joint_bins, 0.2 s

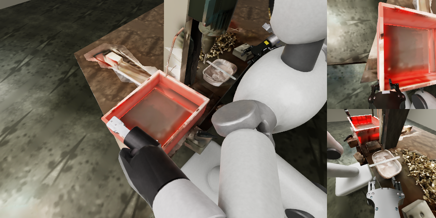R joints -74 63 58 -91 46 -15 76, 255 -426 120, 36 74 -57, 91 -42 4, 61. L joints -46 122 71 -133 -129 46 17, 207 366 108, 18 -19 -96, 12 -97 22, 35. Camera -19 520 788, 42 -42 -81, -70 -71 0

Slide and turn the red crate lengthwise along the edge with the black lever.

128 128 128 128 128 128 128 226 125 133 118 131 123 138 126 152
